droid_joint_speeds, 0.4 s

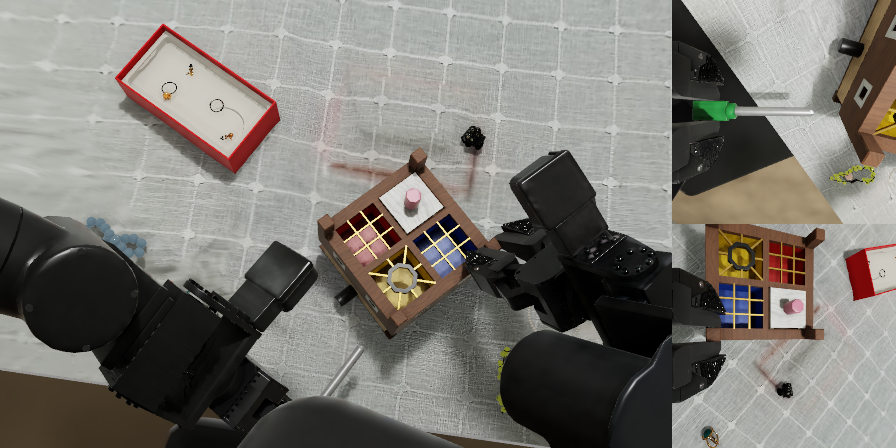R joints 0 -14 32 -132 68 85 81, 352 -102 119, 36 35 -86, 70 -71 0, 14. L joints 83 134 34 -131 125 12 21, 147 74 76, -19 -43 -88, -44 -77 47, 20. Camera 154 39 867, 26 4 -97, 14 -99 0

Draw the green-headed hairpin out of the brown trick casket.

[0.01, 0.01, 0.01, -0.01, 0.02, 0.00, -0.01, 0.51, 0.00, 0.00, 0.00, 0.00, 0.00, 0.00, 0.00, 1.00]
